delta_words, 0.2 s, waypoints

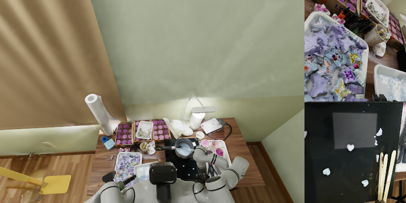R 331 1179 199, 23 91 -34, 97 -23 6, 1. L -166 1172 247, 47 72 52, 79 -60 13, 5. Camera 1276, -2 78 63, 100 3 0

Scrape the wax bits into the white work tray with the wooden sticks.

R left 2 down 2 near 3 tipaway 0 close 1 L right 14 down 4 away 4 cw 4 close 5
